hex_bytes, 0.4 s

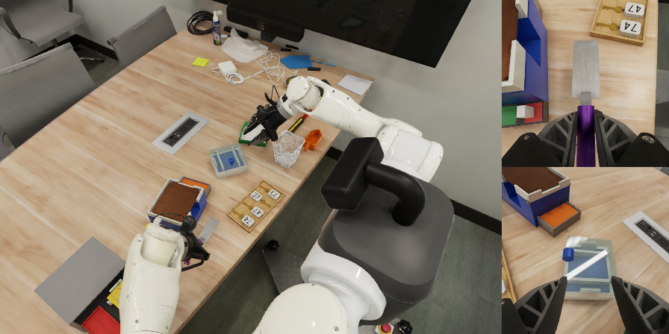R 4 802 778, -70 70 -13, -34 -17 92, 42. L -157 875 403, 22 87 45, 90 0 -44, 16. Camera 956, 1 78 63, 100 -1 0

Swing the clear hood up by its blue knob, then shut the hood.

8556E5A007FF8018028828157B15E38047D383EFFF
